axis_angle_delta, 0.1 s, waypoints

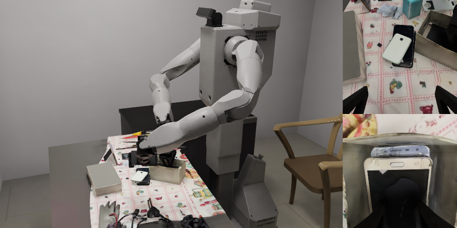R 452 255 74, -6 12 -99, 65 76 5, 40. L 618 357 172, -16 -71 -69, -97 23 -1, 80. Camera 974 1695 913, -33 -88 -34, -94 35 0

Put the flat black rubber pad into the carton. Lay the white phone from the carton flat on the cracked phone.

right position: 0.5 0.2 0.7; rotation: 0.61 -0.23 -0.76 0.5; gripper: 0.0
left position: -0.2 0.6 0.2; rotation: -0.61 0.43 0.66 0.9; gripper: 8.1
